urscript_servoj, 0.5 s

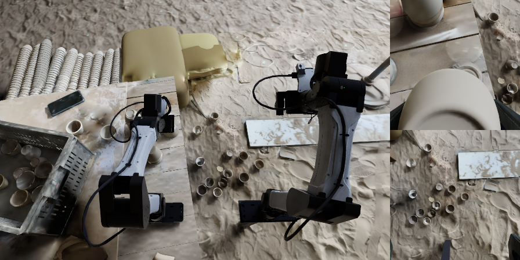R joints -12 77 99 -84 -6 -11, 274 -253 307, 47 0 -88, 0 -100 0, 98. L joints -3 75 51 -33 0 0, 329 193 119, 53 -2 -85, -5 -100 -1, 69. Camera -115 50 892, 47 1 -88, -1 -100 -2
servoj([-0.2176, 1.3446, 1.7278, -1.4748, -0.0985, -0.1931]) # right
rq_move(0) # right
servoj([-0.0542, 1.3128, 0.8850, -0.5799, -0.0062, 0.0028]) # left
rq_move(77) # left

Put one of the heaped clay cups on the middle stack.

servoj([0.0654, 1.0217, 0.7285, -0.7471, -0.0019, -0.0003]) # left
rq_move(81) # left
